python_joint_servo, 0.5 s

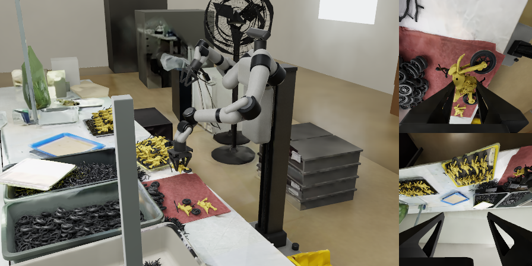R joints 48 77 111 -140 18 -67 -89, 283 -263 384, 59 -2 -81, 5 100 1, 89. L joints -42 34 -63 -102 -14 67 -60, 433 118 77, 0 1 -100, -97 -25 0, 41. Camera 932 1692 849, -33 -88 -34, -94 35 0
right.servo_j([0.835, 1.336, 1.931, -2.451, 0.316, -1.161, -1.552])
right.gripper.move(0.089)
left.servo_j([-0.726, 0.599, -1.094, -1.774, -0.243, 1.177, -1.042])
left.gripper.move(0.041)

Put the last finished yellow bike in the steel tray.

left.servo_j([-0.844, 0.261, -1.161, -1.676, -0.245, 1.419, -1.110])
left.gripper.move(0.000)
